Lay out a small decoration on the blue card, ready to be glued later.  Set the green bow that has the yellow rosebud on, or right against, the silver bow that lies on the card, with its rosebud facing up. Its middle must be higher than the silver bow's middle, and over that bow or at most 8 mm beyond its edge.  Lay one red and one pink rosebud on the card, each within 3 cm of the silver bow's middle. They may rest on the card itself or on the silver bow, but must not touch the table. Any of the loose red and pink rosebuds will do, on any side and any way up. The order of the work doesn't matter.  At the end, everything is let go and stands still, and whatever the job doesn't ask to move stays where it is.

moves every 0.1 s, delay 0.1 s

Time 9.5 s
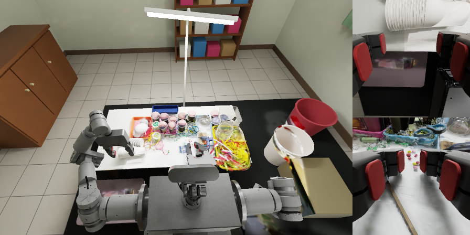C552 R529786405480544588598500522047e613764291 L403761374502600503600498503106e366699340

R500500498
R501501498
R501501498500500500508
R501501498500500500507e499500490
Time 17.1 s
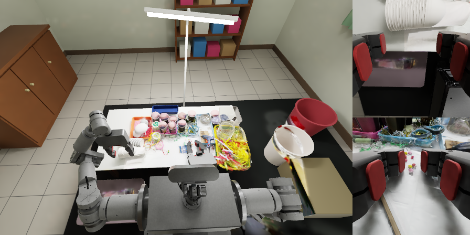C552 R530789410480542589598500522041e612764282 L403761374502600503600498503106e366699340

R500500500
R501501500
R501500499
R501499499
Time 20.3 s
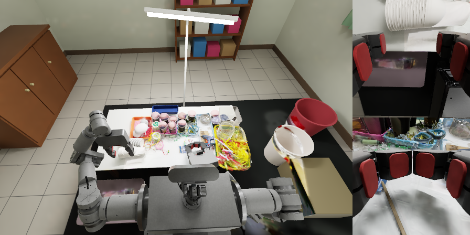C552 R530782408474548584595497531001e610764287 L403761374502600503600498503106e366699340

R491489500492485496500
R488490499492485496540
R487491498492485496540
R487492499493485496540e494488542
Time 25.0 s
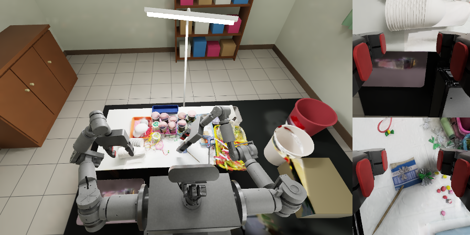C552 R506783405451587499522514597106e586717352 L403761374502600503600498503106e366699340

R500500497
R500501497
R500501498
R500501498
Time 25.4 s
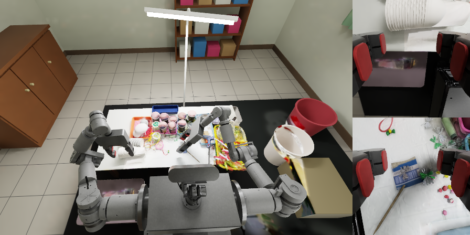C552 R506783404451587499522514597106e586718351 L403761374502600503600498503106e366699340

R500501497
R500500497500501501500
R500500498
R501501498
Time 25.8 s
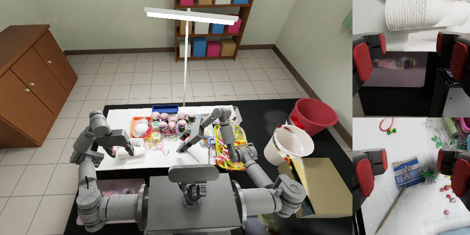C552 R506784403451587499522514597106e586720350 L403761374502600503600498503106e366699340

R500501498
R500501498
R500501499
R500502500
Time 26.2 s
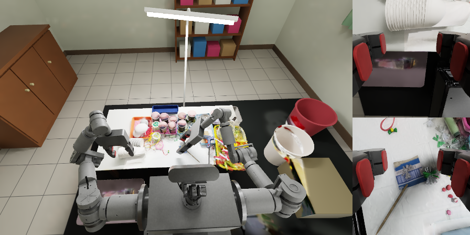C552 R506784403451587499522514596106e586721350 L403761374502600503600498503106e366699340

R500503500
R500502500
hold
R500502500
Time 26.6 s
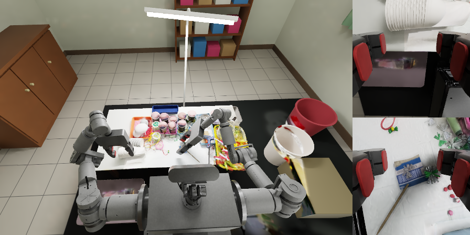C552 R506785402451587499522514596106e586721350 L403761374502600503600498503106e366699340

R500502500
R500502500
R500502500
R500502500
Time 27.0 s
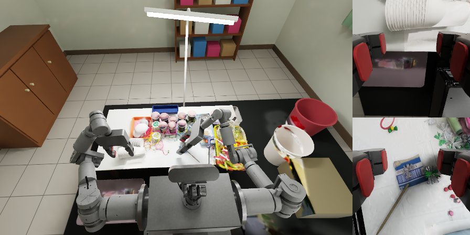C552 R506785402451587499522514596106e586721349 L403761374502600503600498503106e366699340

hold
R500501500
R500502500
R500502500
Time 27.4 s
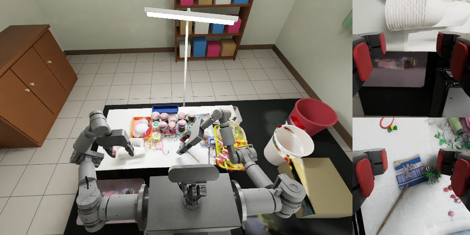C552 R506786402451587499522514596106e586722349 L403761374502600503600498503106e366699340

R500502500
R500500500
R500500500
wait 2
R501499500
R502497499
R503498499
R503499499
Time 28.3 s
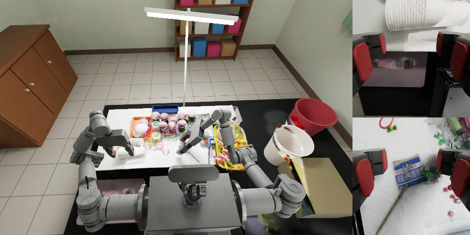C552 R507786402451587499522514596106e586722349 L403761374502600503600498503106e366699340

R503500499
R503500499
R503500499
R502500499
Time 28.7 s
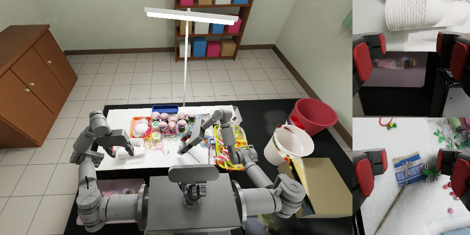C552 R508786402451587499523514596106e587723349 L403761374502600503600498503106e366699340

R502500499
R503499499
R503499499
hold
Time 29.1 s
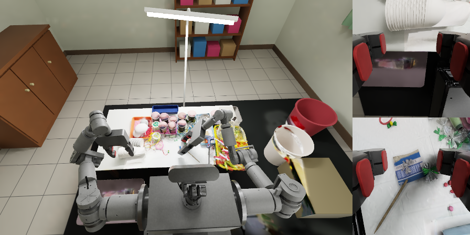C552 R509786402451587499523514596106e587724349 L403761374502600503600498503106e366699340

R501500500500501500500
R502500499500502500500
R502500499499503500500
hold
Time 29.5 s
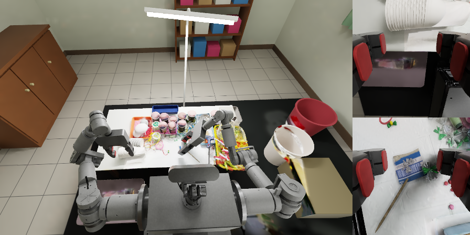C552 R509786401451587500524514596106e588725348 L403761374502600503600498503106e366699340

R502500500500504500500
R503500499501506500500
R502501499500504500500
R501501499499505500500
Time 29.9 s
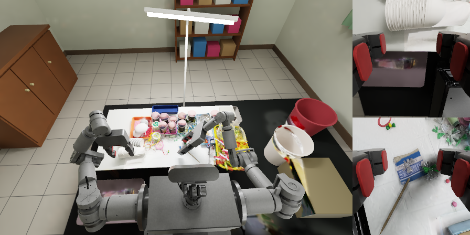C552 R510786401450587503530514594106e588728346 L403761374502600503600498503106e366699340

R501499499500508500500
R501500499500511500500
R501501499500512500500
R500501499500511500500
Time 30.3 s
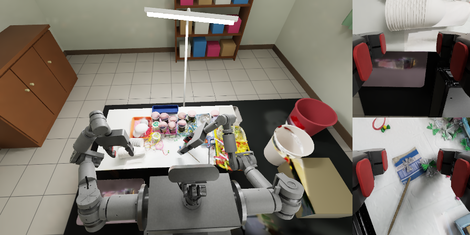C552 R511785401451587510544515589106e587732342 L403761374502600503600498503106e366699340

R500500499500511499500
R500500500500507500500
Re505502500
Re505500503
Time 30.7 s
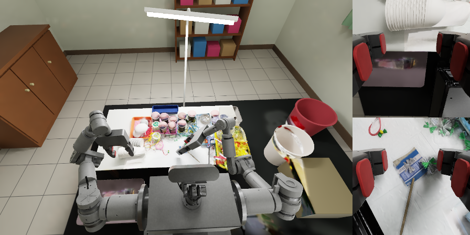C552 R510786400452587514552515584106e585735339 L403761374502600503600498503106e366699340

hold
hold
hold
R504500498500498499500
R507499497500496499500
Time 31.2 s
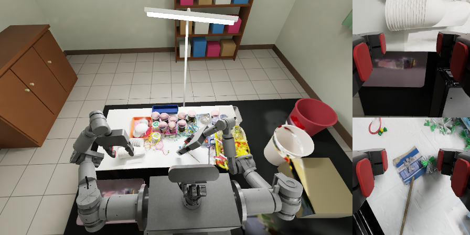C552 R511786400453587514552514584106e587735339 L403761374502600503600498503106e366699340

R507499497500496500500
R507500495500497500500
R507500496
R506500497
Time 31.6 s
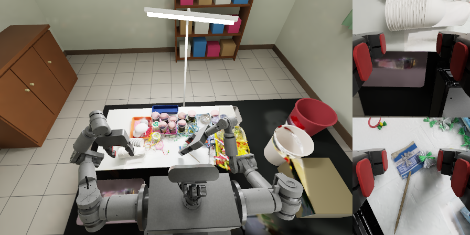C552 R514786399453587512548514587106e589735340 L403761374502600503600498503106e366699340

R503500498
R503500497e508502502
R504500497e509502501
R504500497
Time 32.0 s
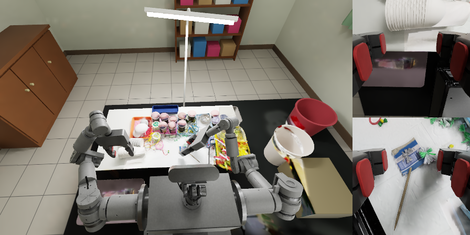C552 R516786398453587512548514587106e591736340 L403761374502600503600498503106e366699340

R503500498
R504500497
R503500498
hold
